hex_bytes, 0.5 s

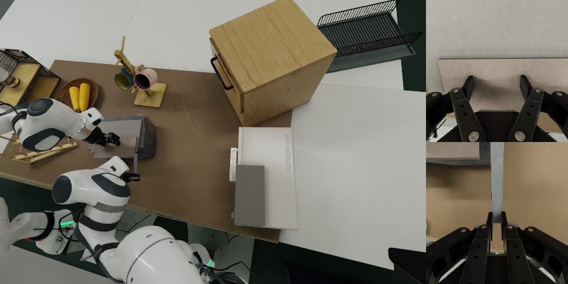R -447 774 149, 0 96 27, 100 0 -1, 14. L -586 784 301, 1 100 0, 100 -1 -1, 71. Camera 921, -14 93 34, 99 15 0

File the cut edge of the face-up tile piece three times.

7FF4A0830800800800FFF800800800800800800326
